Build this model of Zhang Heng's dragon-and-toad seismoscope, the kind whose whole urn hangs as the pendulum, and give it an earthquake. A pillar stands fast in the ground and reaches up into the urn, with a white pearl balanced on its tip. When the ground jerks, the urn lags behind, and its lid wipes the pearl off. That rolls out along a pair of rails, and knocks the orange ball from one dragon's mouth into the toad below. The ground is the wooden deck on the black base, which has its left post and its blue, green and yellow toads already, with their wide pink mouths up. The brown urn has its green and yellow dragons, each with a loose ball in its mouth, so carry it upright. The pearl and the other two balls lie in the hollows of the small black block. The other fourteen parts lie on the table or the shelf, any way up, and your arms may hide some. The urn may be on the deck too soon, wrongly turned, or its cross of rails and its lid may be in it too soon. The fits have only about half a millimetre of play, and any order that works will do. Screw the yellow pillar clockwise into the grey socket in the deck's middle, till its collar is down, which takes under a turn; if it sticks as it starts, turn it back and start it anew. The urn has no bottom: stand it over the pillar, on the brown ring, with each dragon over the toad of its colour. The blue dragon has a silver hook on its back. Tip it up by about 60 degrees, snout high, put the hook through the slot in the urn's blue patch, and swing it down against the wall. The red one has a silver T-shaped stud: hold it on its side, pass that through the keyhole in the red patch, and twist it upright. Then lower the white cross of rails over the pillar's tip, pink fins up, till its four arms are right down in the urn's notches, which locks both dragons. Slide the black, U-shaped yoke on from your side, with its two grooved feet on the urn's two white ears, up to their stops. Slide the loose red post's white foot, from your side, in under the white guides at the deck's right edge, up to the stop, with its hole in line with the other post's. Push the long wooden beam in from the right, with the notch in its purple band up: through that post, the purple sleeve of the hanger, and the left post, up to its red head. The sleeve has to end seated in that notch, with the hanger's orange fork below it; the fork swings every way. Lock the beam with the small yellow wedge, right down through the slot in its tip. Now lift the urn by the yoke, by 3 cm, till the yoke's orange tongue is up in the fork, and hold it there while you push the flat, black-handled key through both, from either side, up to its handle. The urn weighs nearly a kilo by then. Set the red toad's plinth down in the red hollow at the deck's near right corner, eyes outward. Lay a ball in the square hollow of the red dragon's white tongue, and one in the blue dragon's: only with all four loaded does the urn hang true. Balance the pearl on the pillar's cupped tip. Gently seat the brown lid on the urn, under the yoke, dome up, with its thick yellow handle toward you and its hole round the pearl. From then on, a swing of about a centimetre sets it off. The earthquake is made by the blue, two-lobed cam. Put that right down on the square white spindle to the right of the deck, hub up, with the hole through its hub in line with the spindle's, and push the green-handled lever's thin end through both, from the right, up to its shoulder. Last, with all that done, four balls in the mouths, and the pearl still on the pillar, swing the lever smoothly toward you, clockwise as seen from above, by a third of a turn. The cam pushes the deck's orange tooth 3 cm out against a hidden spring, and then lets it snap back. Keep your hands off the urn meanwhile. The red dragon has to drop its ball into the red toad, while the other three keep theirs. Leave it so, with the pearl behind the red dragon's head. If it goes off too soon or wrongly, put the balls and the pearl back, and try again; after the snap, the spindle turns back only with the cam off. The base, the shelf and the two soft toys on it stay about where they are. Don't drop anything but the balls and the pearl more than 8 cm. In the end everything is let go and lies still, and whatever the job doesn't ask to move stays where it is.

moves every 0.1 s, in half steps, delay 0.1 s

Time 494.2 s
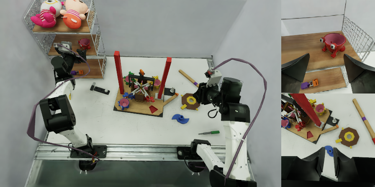C559 R577665352471557577595508530020 L414663425515486598599502485086

L539492503
L539492503
L535492502
L519492499
L503494497
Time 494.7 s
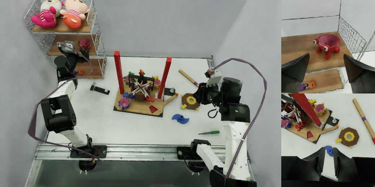C559 R577665352471557577595508530020 L419663426517486598599501483086

L497494497
L499494496
L499494496
L499494496
L499494496
